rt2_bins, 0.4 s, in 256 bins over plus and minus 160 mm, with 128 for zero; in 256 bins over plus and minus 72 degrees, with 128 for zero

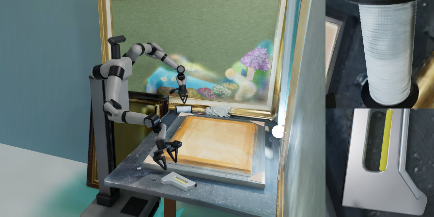R 514 -464 90, 46 -14 -88, -28 -96 1, 89. L 328 450 116, 10 3 -99, -40 92 -1, 74. Camera 899 -1661 847, -31 89 -34, 94 33 0

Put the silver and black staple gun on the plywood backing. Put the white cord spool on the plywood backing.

0 147 123 101 125 120 115 2 123 131 97 123 127 128 42
